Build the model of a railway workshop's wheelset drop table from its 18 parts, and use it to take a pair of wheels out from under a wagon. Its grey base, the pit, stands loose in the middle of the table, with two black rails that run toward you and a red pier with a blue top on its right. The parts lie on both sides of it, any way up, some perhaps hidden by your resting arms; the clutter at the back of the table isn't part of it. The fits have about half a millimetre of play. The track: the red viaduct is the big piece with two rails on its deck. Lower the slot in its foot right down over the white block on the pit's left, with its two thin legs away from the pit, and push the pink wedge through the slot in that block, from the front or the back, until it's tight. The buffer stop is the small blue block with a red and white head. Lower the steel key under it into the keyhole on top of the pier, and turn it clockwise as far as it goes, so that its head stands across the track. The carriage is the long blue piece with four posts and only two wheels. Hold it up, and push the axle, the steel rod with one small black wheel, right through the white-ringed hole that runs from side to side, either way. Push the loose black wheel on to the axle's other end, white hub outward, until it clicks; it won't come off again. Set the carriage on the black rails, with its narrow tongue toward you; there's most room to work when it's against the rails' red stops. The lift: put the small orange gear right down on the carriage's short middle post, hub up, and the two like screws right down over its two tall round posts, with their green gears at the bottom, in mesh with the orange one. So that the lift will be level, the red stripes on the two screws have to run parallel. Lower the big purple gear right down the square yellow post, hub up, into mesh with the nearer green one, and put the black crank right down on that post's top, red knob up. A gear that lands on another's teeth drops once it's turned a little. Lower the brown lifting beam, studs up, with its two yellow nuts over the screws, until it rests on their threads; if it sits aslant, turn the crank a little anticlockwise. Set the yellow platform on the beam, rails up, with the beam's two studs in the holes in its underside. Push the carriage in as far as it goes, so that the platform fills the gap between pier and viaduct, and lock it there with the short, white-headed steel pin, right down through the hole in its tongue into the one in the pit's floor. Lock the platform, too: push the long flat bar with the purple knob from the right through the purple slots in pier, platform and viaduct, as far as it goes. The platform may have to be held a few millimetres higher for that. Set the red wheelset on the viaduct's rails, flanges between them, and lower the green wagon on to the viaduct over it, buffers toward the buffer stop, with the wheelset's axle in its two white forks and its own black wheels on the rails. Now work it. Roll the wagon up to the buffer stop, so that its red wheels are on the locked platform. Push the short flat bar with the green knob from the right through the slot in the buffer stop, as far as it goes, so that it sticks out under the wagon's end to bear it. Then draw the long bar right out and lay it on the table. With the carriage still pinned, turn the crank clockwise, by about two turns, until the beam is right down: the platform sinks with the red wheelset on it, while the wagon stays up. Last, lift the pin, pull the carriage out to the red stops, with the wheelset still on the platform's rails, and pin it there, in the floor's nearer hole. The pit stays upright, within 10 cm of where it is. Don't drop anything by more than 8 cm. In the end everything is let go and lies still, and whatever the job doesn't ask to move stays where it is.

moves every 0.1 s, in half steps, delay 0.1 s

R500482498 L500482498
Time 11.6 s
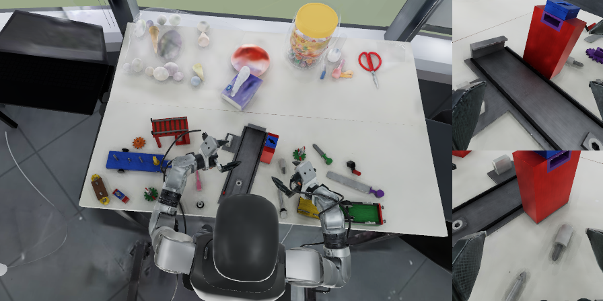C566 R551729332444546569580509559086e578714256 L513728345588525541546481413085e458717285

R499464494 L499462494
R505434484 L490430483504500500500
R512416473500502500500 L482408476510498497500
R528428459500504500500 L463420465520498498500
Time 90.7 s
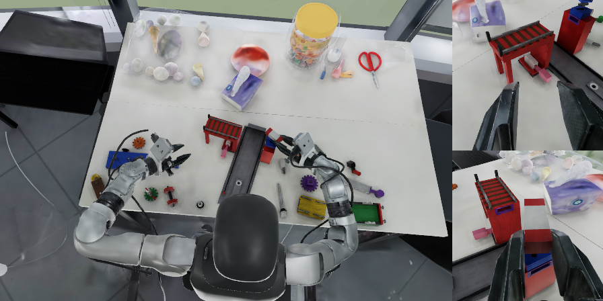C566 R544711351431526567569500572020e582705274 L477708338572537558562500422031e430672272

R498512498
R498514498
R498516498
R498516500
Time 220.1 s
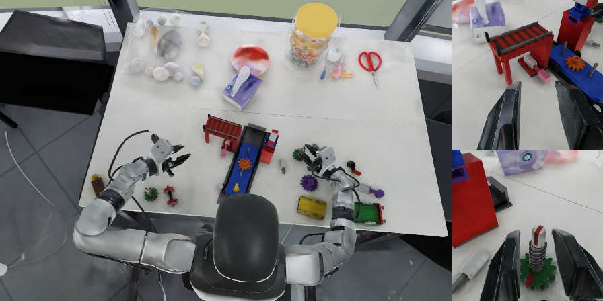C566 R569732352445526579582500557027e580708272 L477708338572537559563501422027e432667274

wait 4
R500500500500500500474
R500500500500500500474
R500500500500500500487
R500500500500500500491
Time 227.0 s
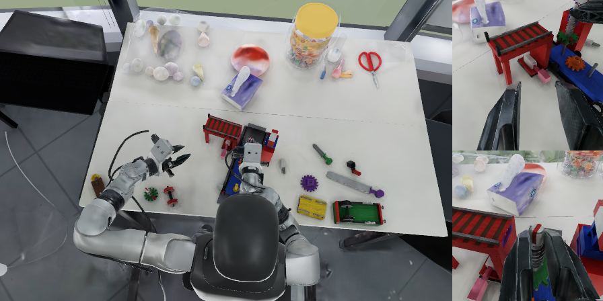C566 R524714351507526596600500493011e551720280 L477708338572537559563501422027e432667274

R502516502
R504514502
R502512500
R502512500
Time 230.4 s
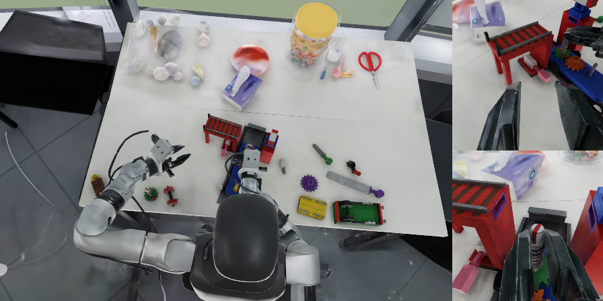C566 R525726351507526596600501492011e552722275 L477708338572537559563501422027e432667274

R500500500500502500513
R500498498500500500509
R500490496
R499480490
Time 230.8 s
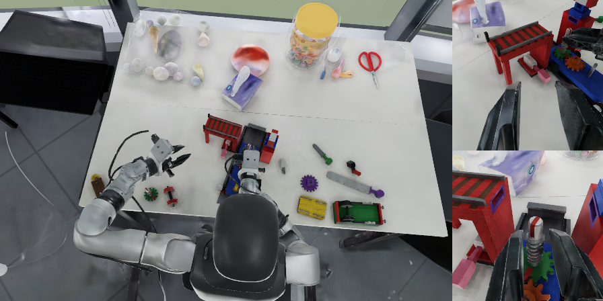C566 R525727351508528596600500492022e552723274 L477708338572537559563501422027e432667274

R499476484
R496470474
R497464466
R498474476
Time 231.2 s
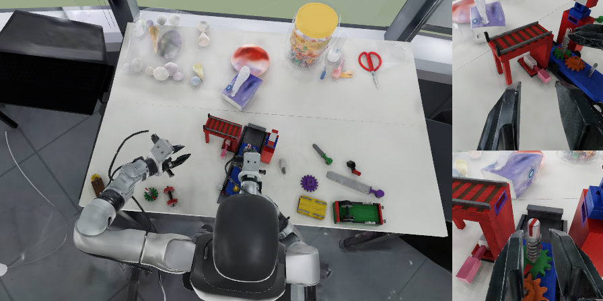C566 R525724347508527596600500492022e553723273 L477708338572537559563501422027e432667274

R497484490
R498494498
R500494500
R498494500
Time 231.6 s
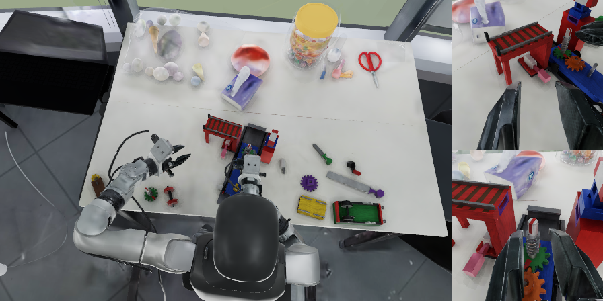C566 R524722345507527596600500492022e553723273 L477708338572537559563501422027e432667274

R498494500
R500496502
R500496502
R500496500
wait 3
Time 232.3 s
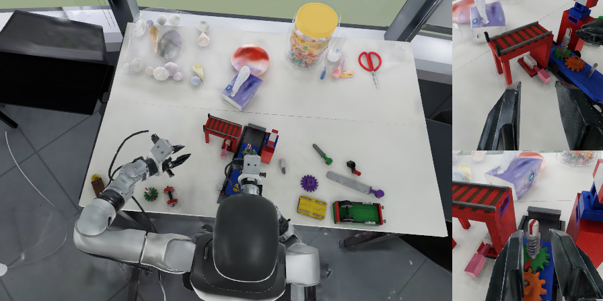C566 R524721345507527596600501492022e553723273 L477708338572537559563501422027e432667274

hold
R507490493502492500500 L484496483508496499500
R517482484504484500500 L471494467516492499500
R526478480502476500500 L457490452522488494500
R528478477500472502500 L455486448525488490500
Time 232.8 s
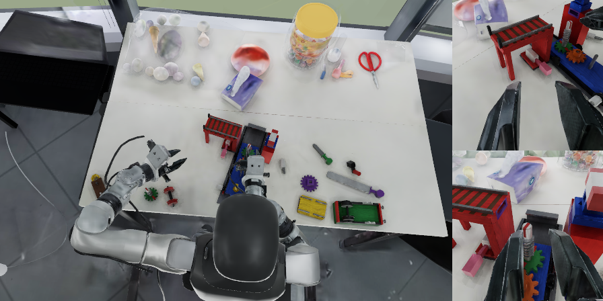C566 R527719344502525597600500498022e557722272 L474709333570535562564506424027e433663274

R530478479500470502500 L447490443525486490500
R519486484500482502500 L464496459518490494500
R521486488500482500500 L460504457514488497500
R527486487498478500500 L453514450510484495500
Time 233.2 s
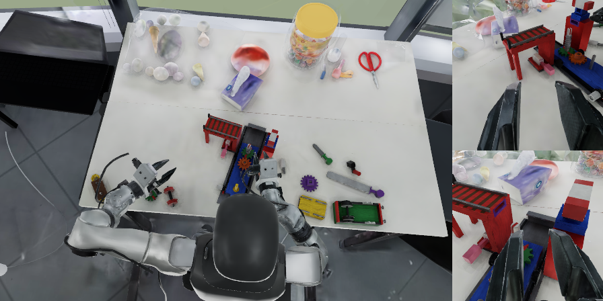C566 R531716341487524596599501513022e567720268 L467707326567523571570512430027e433661273

R539486484498474498500 L442520439509482493500
R525488488498484500500 L460514456506488495500
R527486489500484500500 L460522457502484496500
R533486489498480498500 L453534452499478494500
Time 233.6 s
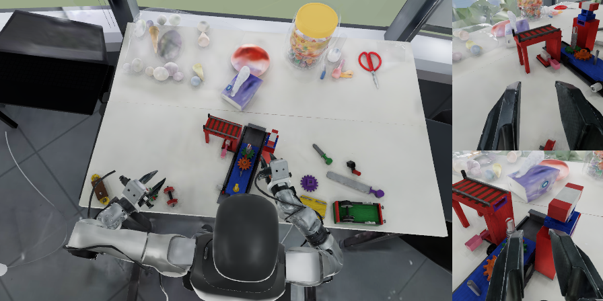C566 R535714338475526593597500526022e576715264 L459709319561515578577514437027e431666271

R545486488498476496500 L447544443497474494500
R549482489496472498500 L448538455500472496500
R559482491496470498500 L456524476506472495500
R552484493496478498500 L466530479498478496500
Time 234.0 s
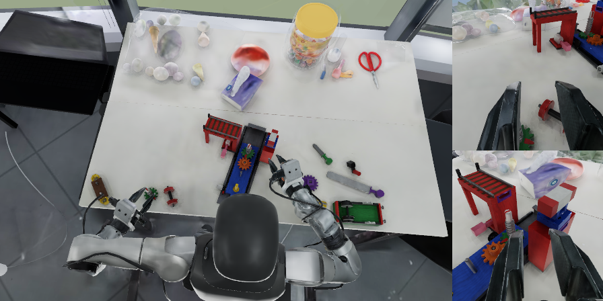C566 R542712335460529587590499543022e584707259 L450717310547516587587509451027e429673264

R554482497498480498500e528448477 L467546471486476497500
R552484497496478496500e525452484 L467552471482474498500e500518456
R556488497496480496500 L467554473480474496500e502516454
R542488500498490498500 L478536482486482497500
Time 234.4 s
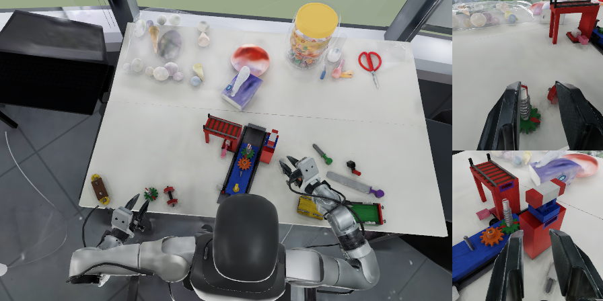C566 R549710334446533578582499557022e589699255 L445723306535518592593505464027e429677258

R540490502500492496500 L490522501492490499500
R538492502499492494500 L496524498492492499500
R540494502497494494500 L498524498492492499500
R538494502498496496500 L500522496492492499500
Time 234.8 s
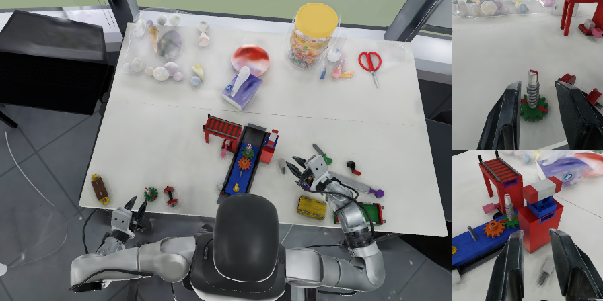C566 R553710333440535572577501564022e590696255 L443726307529521594595504470027e429678255

R534494503498496496500 L502520496492494497500
R534492503500496496500 L502520496492496497500e502506482
R532490503499496494500 L500520496492496497500e502506480
R533490505499498494500 L498518498492496499500
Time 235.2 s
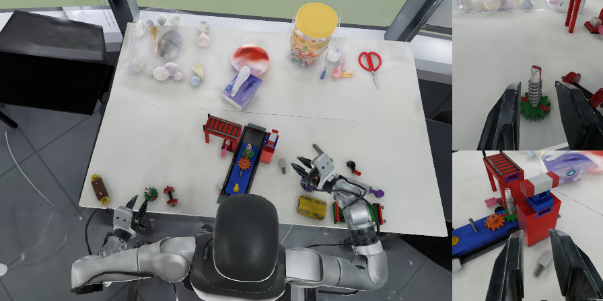C566 R556710332436537568573502568022e591694255 L443728308526523594596502473027e429679254

R527490506 L502512498
R521494506 L501512492
R516494505 L501508492
R516494505 L501508490
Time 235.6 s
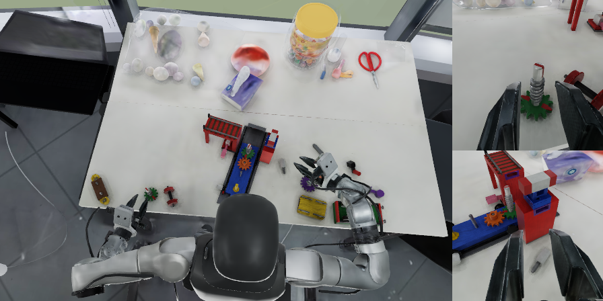C566 R558709332435538566572502570022e591693256 L443729309525524594596502473027e429679253

R514494505 L501508490
R514494505 L501508490
R512496505 L501508490
R508496503 L501508492
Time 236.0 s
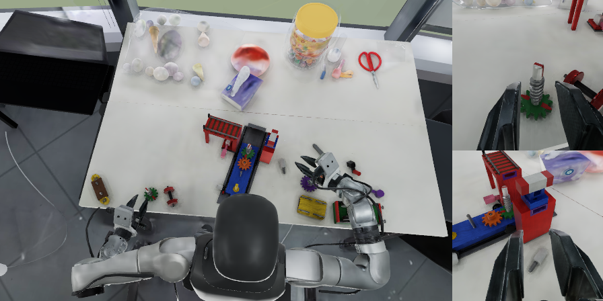C566 R559709333436538567572501569022e591692255 L443729309525524594597502474027e429679253

R506498501 L502506496
L500504498
hold
hold
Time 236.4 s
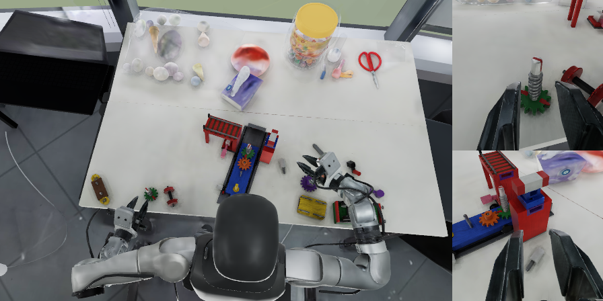C566 R560708333437538568573500568022e591692255 L443730308525525593597501474027e429680253

hold
L503502514
L506504524502500500500
L508504521
L508504519
L508504517
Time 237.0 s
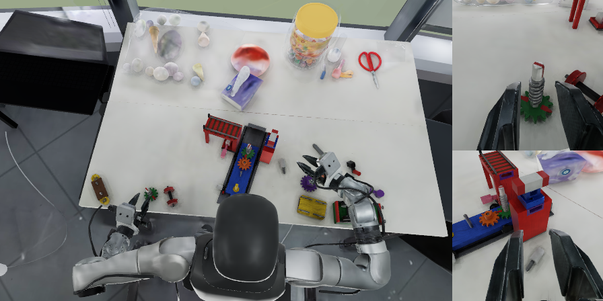C566 R560708333437538568573500568022e591692255 L444731311525525594597501474027e429681254

L506504520
L506504518
L505502514
L505502514
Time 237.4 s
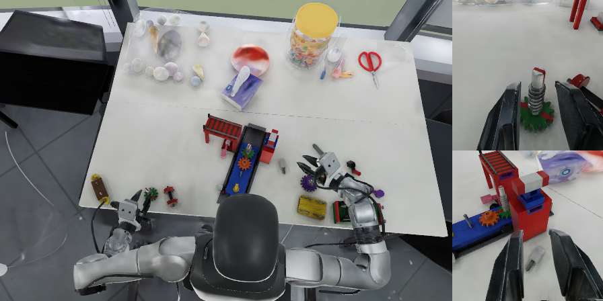C566 R560708333437538568573500568022e591692255 L445732314525525594597501474027e429682255

L505502516
L505500514
L503500508
L502498504
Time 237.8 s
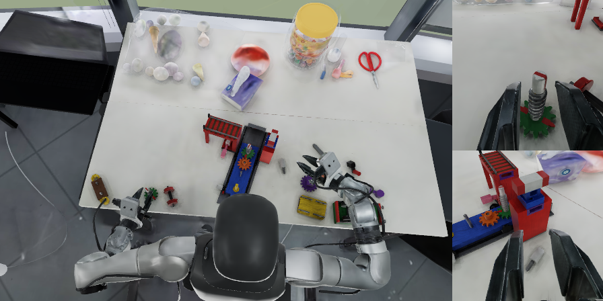C566 R560708333437538568573500568022e591692255 L445732316525525594597501474027e429683255

L502496504
L502496504
L503496506
L502496504
hold
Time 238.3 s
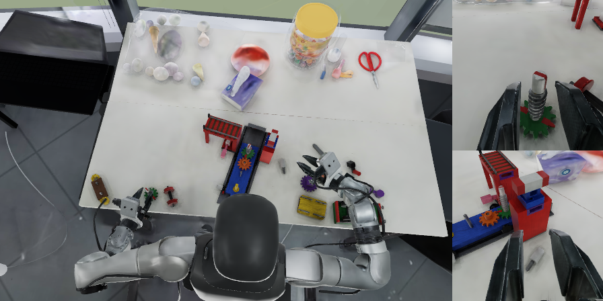C566 R560708333437538568573500568022e591692255 L445732316525525594597501474027e429683255

hold
hold
hold
L498498502502502500472
L500498502500500500472
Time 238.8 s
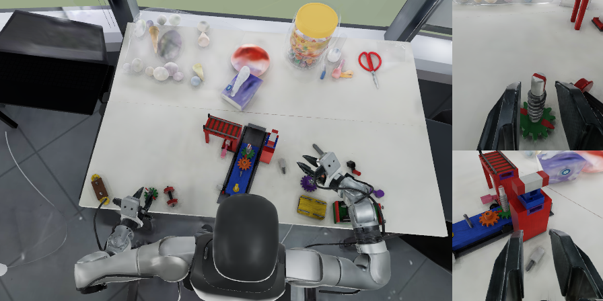C566 R560708333437538568573500568022e591692255 L446732316525525594597501474021e429683255

L498500500500500500486
L496500500500498500490
L498486498500500498490
L498470500500500500491
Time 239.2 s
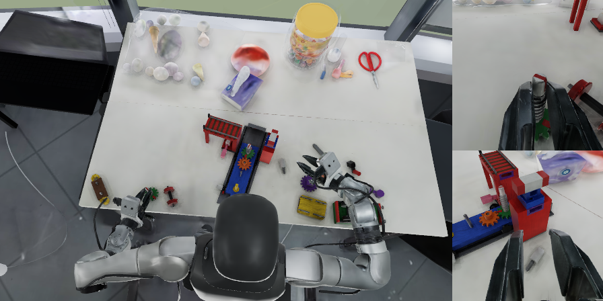C566 R560708333437538568573500568022e591692255 L446732316526525593596501473010e429682256

L500450500
L502440504
L500456504504496496491
L499476506506496495491
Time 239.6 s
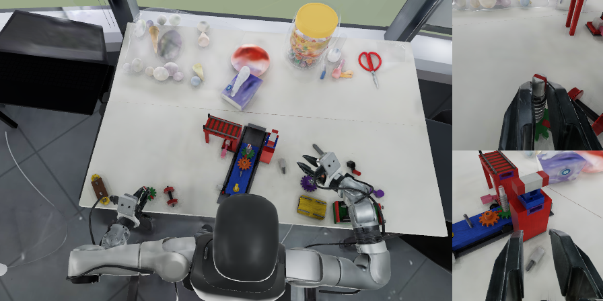C566 R560708333437538568573500568022e591692255 L446725315527527592596502471010e429674260

L496492504504496496491
hold
hold
hold
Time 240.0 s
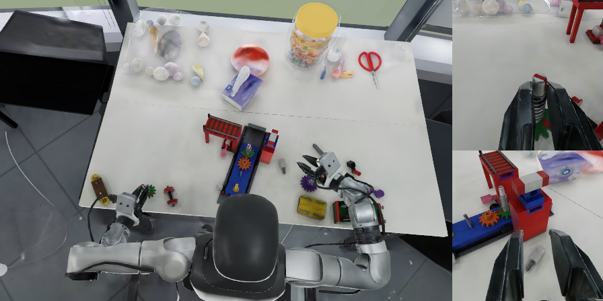C566 R560708333437538568573500568022e591692255 L446723316526525593596501473010e429673261

hold
hold
hold
hold
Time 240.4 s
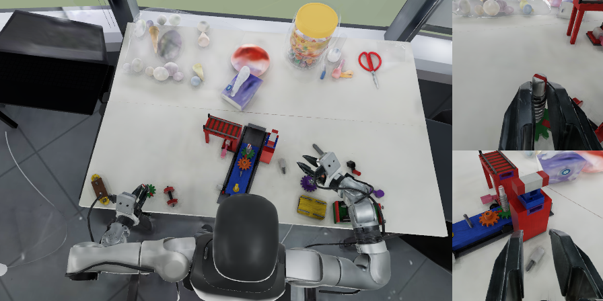C566 R560708333437538568573500568022e591692255 L446723316526524593596501473010e429673261

L512490503506506499491
L525480510512512499491
L548468516518524500491
L566462520520534502491
L551472513514528503491
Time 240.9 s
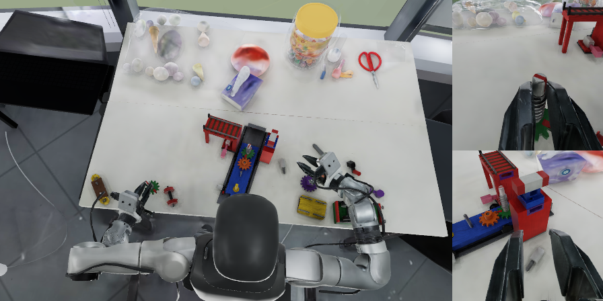C566 R560708333437538568573500568022e591692255 L450719318533517593594502466010e429673261

L557476513512530505491
L568474516511536505491
L559478513511530505491
L561482510507532505491
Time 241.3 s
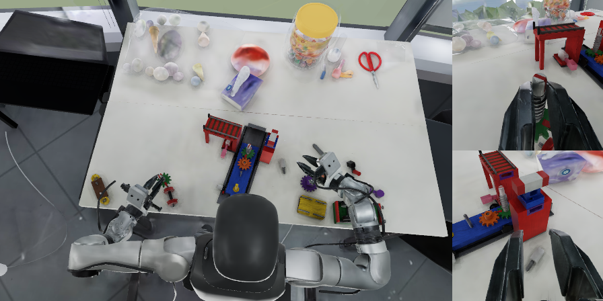C566 R560708333437538568573500568022e591692255 L460714321549511587587507451010e429673264

L569482512507536507491
L559484511505530508491
L561488510505530508491
L573488511503536508491
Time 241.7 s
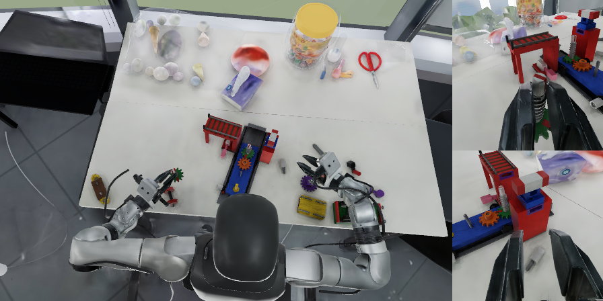C566 R560708333437538568573500568022e591692255 L469712323563510577577511437010e429673267

L561488508503530508491
L561494506499532508491
L569492508499536510491
L557490511501528508491
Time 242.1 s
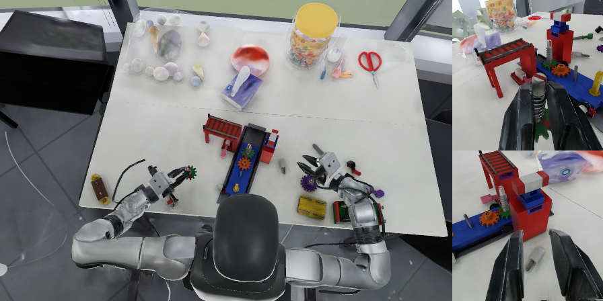C566 R560708333437538568573500568022e591692255 L481710324577511563562514423010e429674268

L557500507495528509491
L567500508493534509491
L553498507495526507491
L553506503491528509491
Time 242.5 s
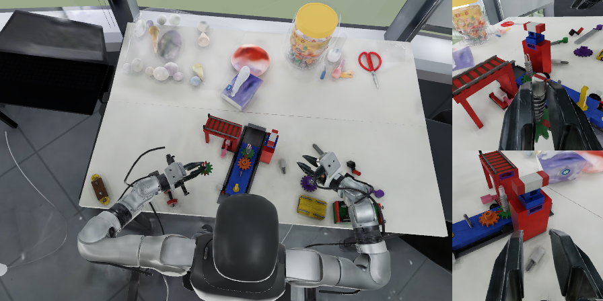C566 R560708333437538568573500568022e591692255 L492708326587514547545516412010e430681272

L563504504491532509491
L551498507495526509491
L547512506491526513491
L553510509491530511491
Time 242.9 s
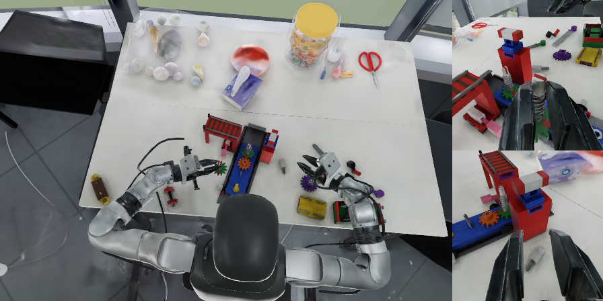C566 R560708333437538568573500568022e591692255 L502708326594518530529511405010e432687278

L545502510495524507491
L535510509493520509491
L535506509495520509491
L539498512497520506491
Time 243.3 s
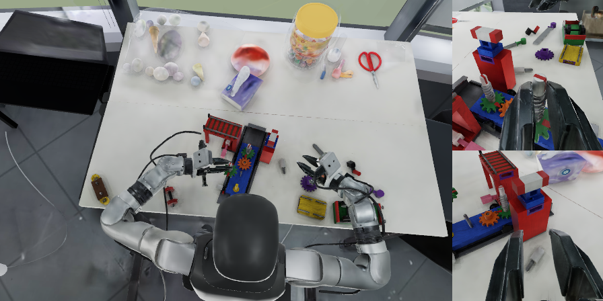C566 R560708333437538568573500568022e591692255 L511709326597521513512506401010e436692286

L527500512497514506491
L519504510498510504491
L513506509500506502491
L509506509502504502491
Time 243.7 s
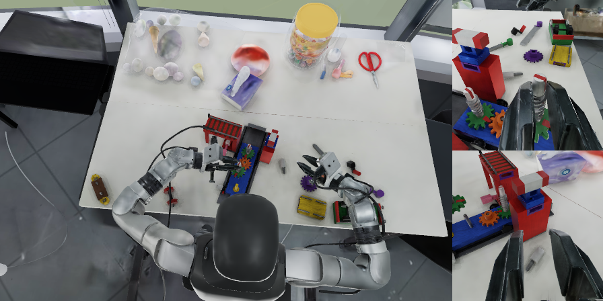C566 R560708333437538568573500568022e591692255 L516711326597524502502501400010e441695293

L509502511504504502491
L509498511506504501491
L509498511506504499491
L509496511506504499491
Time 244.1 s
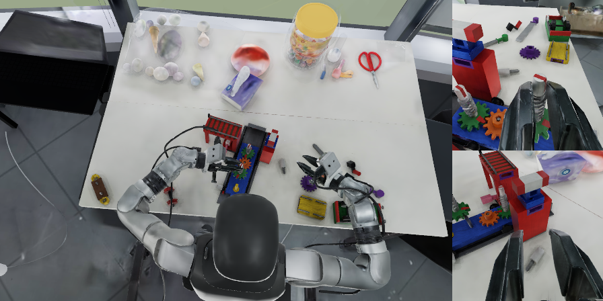C566 R560708333437538568573500568022e591692255 L518714326597525498499498400010e443696294

L505490512506502499491
L503486510508500499491
L501484508508500499491
L501484510508500499491
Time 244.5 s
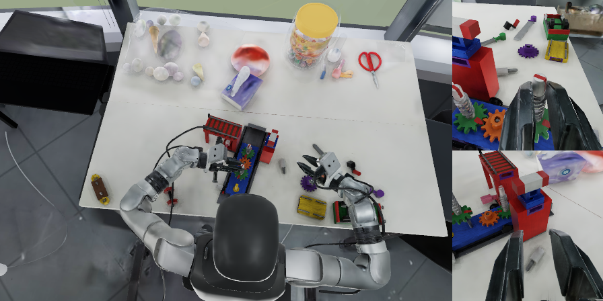C566 R560708333437538568573500568022e591692255 L518716326597525497497498400010e445697295

L501484510508500499491
L501484510508500499491
L501486508506500497491
L501490506
L500492504
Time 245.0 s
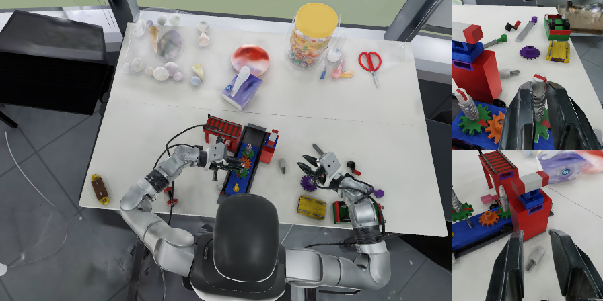C566 R560708333437538568573500568022e591692255 L518714327597525497497500400010e445697295

L500496502
hold
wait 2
L500506500
L502512500
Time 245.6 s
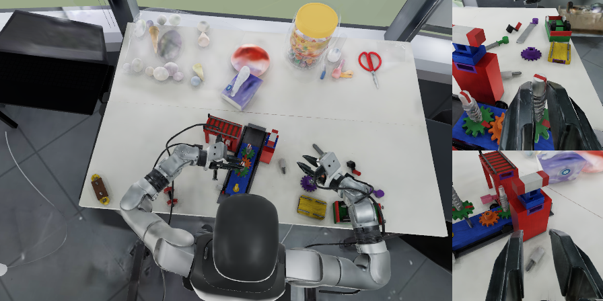C566 R560708333437538568573500568022e591692255 L518714327597525497497501400010e445697295

L500514500
L498518498
L498520496
L498520496
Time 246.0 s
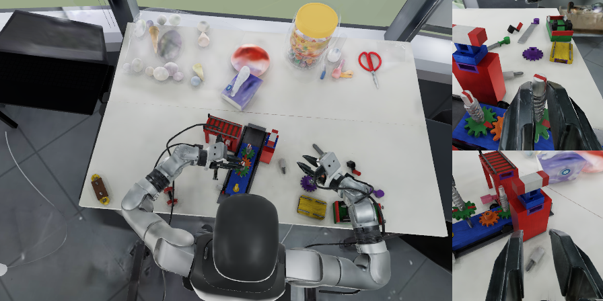C566 R560708333437538568573500568022e591692255 L519715328597524498497502400010e446697296

L498520496
L498522496
L500524496
L500526496
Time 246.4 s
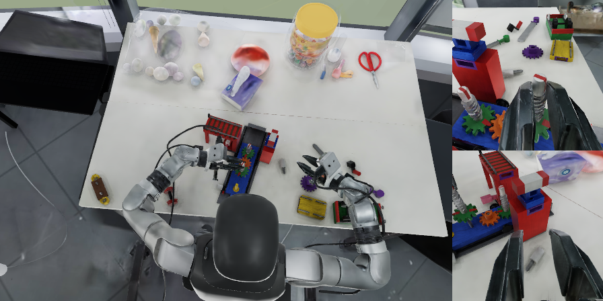C566 R560708333437538568573500568022e591692255 L519717328597524498497503400010e446699295

L498526496
L497524494
L497524494
L499524494
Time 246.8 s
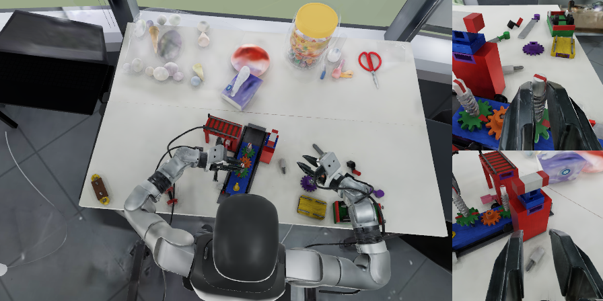C566 R560708333437538568573500568022e591692255 L519719328597524498497503400010e447700295

L500524496
L500526496
L497524494
L497524494
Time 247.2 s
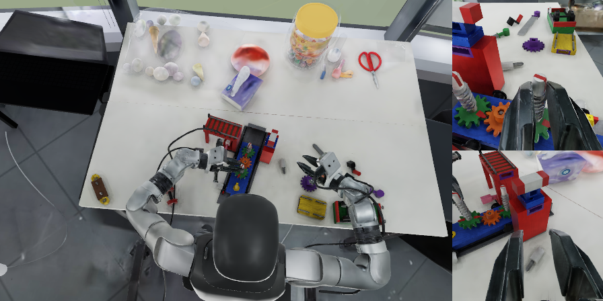C566 R560708333437538568573500568022e591692255 L519722328597524498497503400010e448701295

L497526494
L497530494
L497532492494500505491
L500500500500500500491
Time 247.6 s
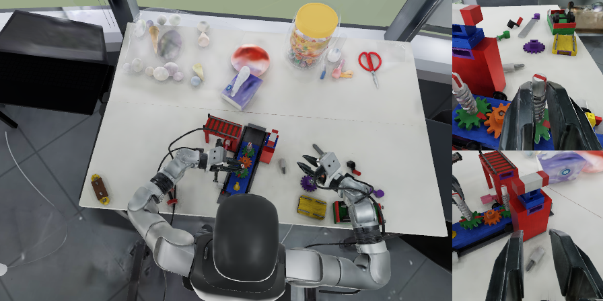C566 R560708333437538568573500568022e591692255 L519722329598521498496505400010e448702295

hold
hold
hold
hold
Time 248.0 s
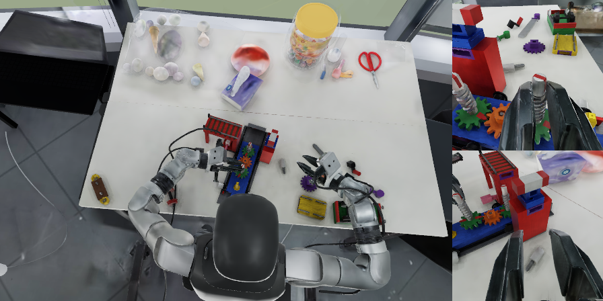C566 R560708333437538568573500568022e591692255 L519722329598522497496505400010e449702295

hold
hold
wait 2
L500506498
L500508498
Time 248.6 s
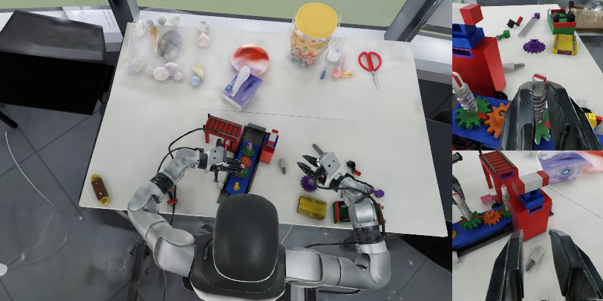C566 R560708333437538568573500568022e591692255 L519722329598522498496505400010e448702295

L500512500
L500516500
L500516498
L498520496
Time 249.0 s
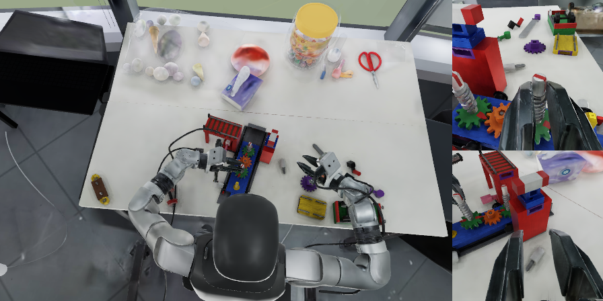C566 R560708333437538568573500568022e591692255 L519722329598521498497505400010e449702295

L496526496493500507491
L494530497489500509491
L493532495485500513491
L500500500500500500491
